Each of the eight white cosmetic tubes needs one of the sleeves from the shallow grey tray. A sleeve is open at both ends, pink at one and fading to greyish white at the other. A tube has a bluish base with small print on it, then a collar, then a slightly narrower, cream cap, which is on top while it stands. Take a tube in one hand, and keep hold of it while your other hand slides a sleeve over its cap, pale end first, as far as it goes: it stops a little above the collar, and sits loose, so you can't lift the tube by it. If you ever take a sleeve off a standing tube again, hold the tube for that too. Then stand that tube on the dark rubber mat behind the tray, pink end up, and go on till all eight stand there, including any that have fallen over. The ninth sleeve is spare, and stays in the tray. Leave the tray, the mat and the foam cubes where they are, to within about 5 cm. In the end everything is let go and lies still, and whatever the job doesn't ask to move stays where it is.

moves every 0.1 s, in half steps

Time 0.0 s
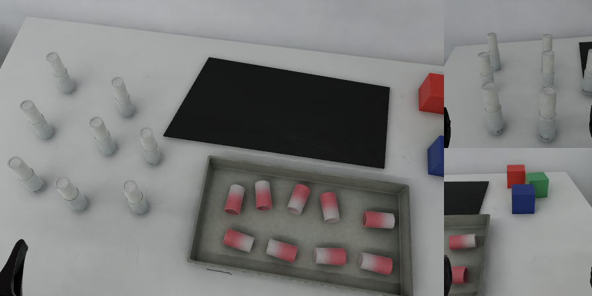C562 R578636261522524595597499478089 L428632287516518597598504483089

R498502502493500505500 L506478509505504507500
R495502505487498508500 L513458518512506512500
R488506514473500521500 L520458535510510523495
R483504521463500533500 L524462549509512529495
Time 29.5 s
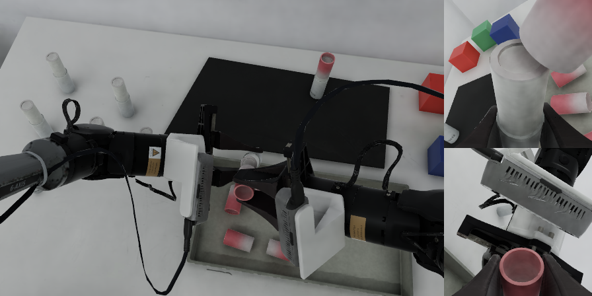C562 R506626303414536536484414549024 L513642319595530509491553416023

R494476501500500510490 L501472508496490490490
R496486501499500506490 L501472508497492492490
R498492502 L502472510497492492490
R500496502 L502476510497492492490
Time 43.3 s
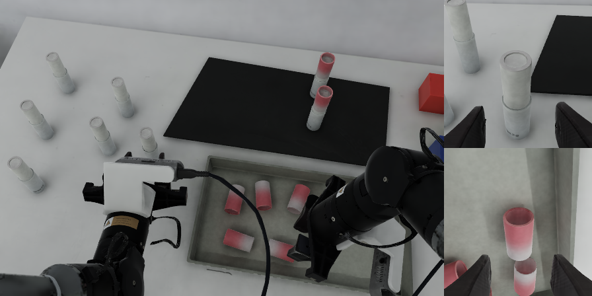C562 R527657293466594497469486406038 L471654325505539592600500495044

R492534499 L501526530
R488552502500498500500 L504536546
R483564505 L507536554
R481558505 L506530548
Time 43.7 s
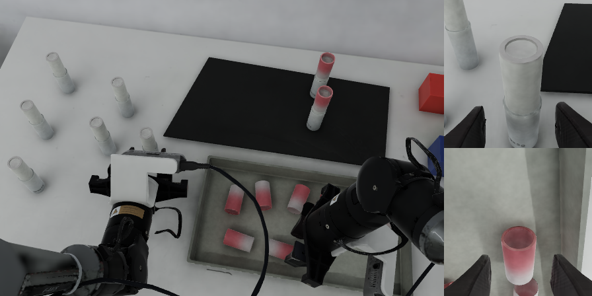C562 R527664293467594497469486406038 L471661332504540591600501495044

R483548505 L507522539
R487530504 L506506525503500495500
R490518504 L505494515503500493500
R492510503 L504488510503498493500
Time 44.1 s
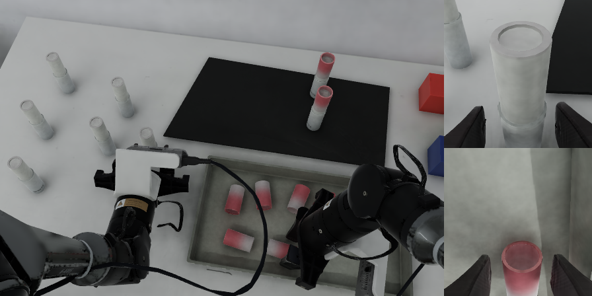C562 R526667293466594497469486406038 L471665335505540591600501494044

R492508501 L503486508503498495500
R492508501 L503488506
R492508501 L503488506
R494506501 L503490504
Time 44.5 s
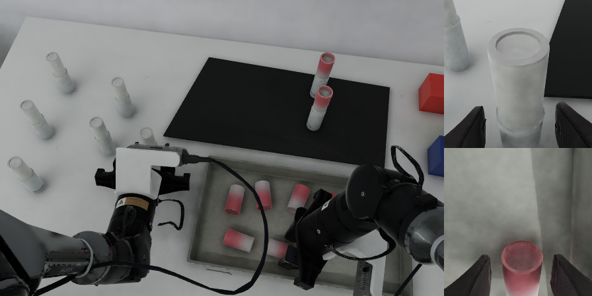C562 R525668293466594497469486406038 L471664336506540592600500494044

R496504501 L500492502
L498494500
L498494500
L500494500
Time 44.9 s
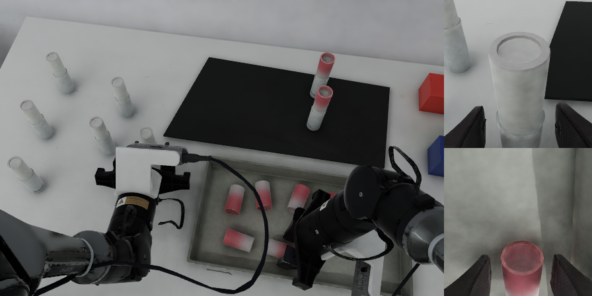C562 R525668293466594497469486406038 L471664336505540592600500494044

L500496500
L500496500
hold
hold
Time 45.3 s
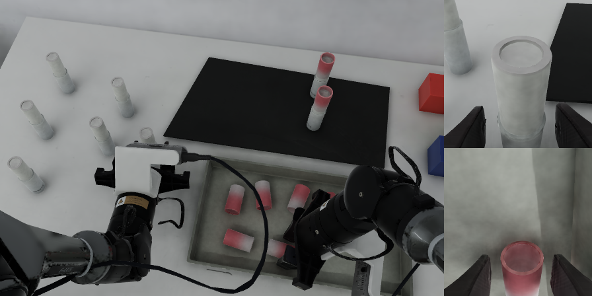C562 R525668293466594497469486406038 L471664336505539592600500495044

hold
hold
hold
R500500500500498500478 L500500500500500500467
R500500500500498500478 L500500500500500500467
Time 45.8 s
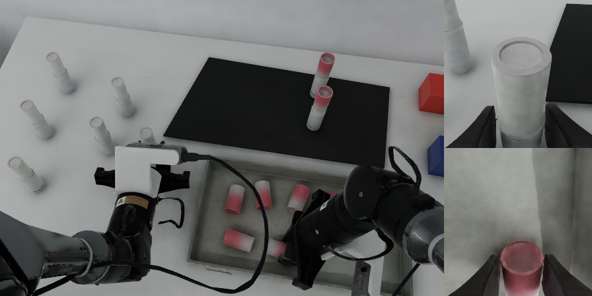C562 R525668293466594497470486406025 L471663336505539592600500495027

R500476500500498500490 L500490500500500500481
R500452500500500502493 L500482500500500500489
R497428505523478492493 L500468498500500502489
R496410513546454482493 L500462498498500502489
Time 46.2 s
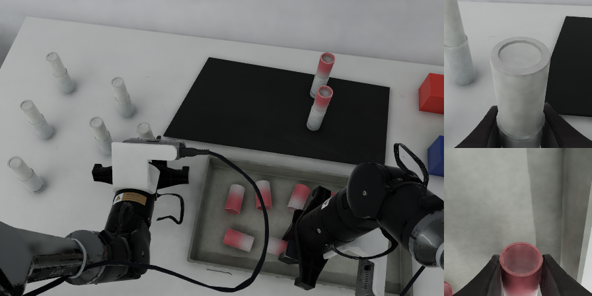C562 R524663292467595499475491404024 L471659336505537593600498496023

R493416517564434473490 L507456495499508506490
R492428524574424467490 L513452494499516508490
R491440530579418466490 L527460491504528511490
R493448530579416464490 L534472488507536515490
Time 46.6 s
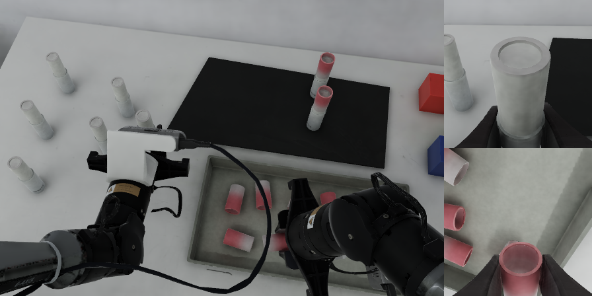C562 R522653293478595521519525405023 L473650336511535593599500488023

R492450534581414464490 L542488485509542517490
R488448537581414464504 L546498484509546517490
R482444540581412464500 L548504484509546515490
R478440540583410464490 L550504483508546511490
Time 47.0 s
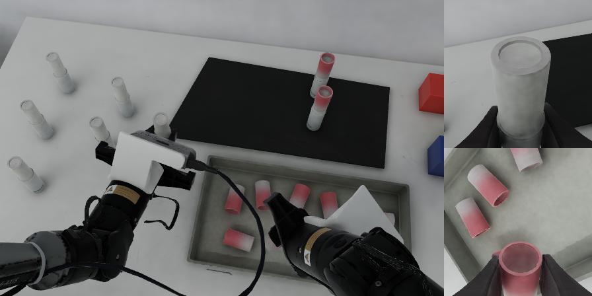C562 R522649294480587545565546439023 L480648334531531590593509465023

R472436539583408464490 L550504483508546509490
R468432538583408464490 L550506483507546507490
R462428537585406463504 L550508481507546505490
R459426533585406463500 L552510481507544503490
